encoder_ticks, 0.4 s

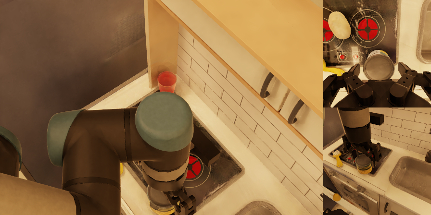R joints -214 -98 147 -139 -90 -34, 322 -58 47, 0 0 -100, 1 -100 0, 85. Camera 156 -264 814, 31 40 -86, 79 -61 0
-389,938,3720,463,1023,1656,85

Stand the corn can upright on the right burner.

-389,942,3723,456,1023,1660,44
